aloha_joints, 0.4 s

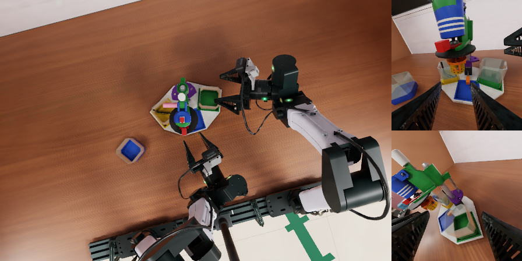R joints 1 108 50 20 -64 -5, 394 -93 119, 33 90 -28, 77 -43 -47, 93. L joints -68 115 32 53 -80 -21, 270 25 89, 97 23 -7, 22 -97 -14, 52. Camera 263 22 888, 4 -1 -100, -26 -97 0
[-1.183, 2.000, 0.554, 0.919, -1.397, -0.366, 0.55, 0.010, 1.888, 0.865, 0.350, -1.122, -0.089, 0.99]

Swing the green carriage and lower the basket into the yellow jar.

[-1.135, 1.321, 0.693, -0.111, -1.073, -0.662, 0.62, 0.010, 1.888, 0.865, 0.350, -1.122, -0.089, 1.00]
